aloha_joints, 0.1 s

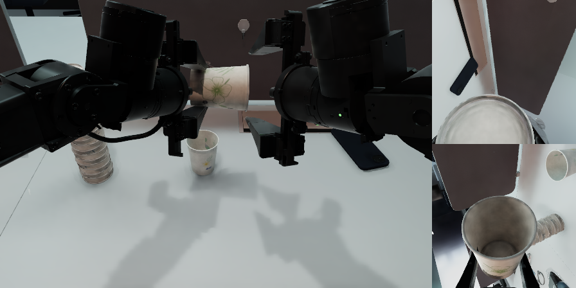R joints 41 81 87 -28 13 106, 372 -39 332, 80 43 -42, -46 1 -89, 86. L joints -36 90 89 -21 -7 -103, 421 31 301, 78 -44 -43, 48 -1 88, 56. Camera -34 11 583, 76 0 -65, 0 -100 0
[-0.637, 1.578, 1.556, -0.374, -0.122, -1.798, 0.64, 0.712, 1.420, 1.523, -0.483, 0.222, 1.844, 0.98]

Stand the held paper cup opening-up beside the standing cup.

[-0.637, 1.573, 1.545, -0.358, -0.134, -1.806, 0.52, 0.716, 1.426, 1.530, -0.498, 0.232, 1.848, 0.99]
